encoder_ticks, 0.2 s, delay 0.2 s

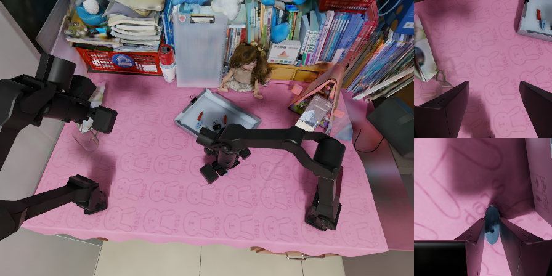R joints -1 115 76 -51 0 25, 154 -61 17, 1 0 -100, 64 -77 1, 12. L joints 49 56 78 -82 0 0, 187 323 283, 48 -16 -86, -31 -95 0, 51. Camera -183 -1 830, 50 1 -87, 6 -100 2
2036,3354,2909,1469,2054,2327,12,2605,2681,2931,1120,2049,2048,51

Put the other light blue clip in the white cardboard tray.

2036,3342,2921,1447,2054,2327,4,2605,2681,2931,1120,2049,2048,51
